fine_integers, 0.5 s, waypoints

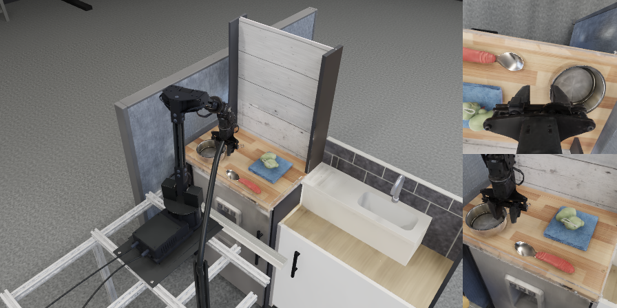R 262 79 63, 2 0 -100, -13 99 0, 34. Camera -513 -596 902, 59 49 -64, 64 -77 0
26165,7915,6281,-2045,31169,-10,3364

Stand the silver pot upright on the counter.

26442,9452,5881,758,31278,-28,3382
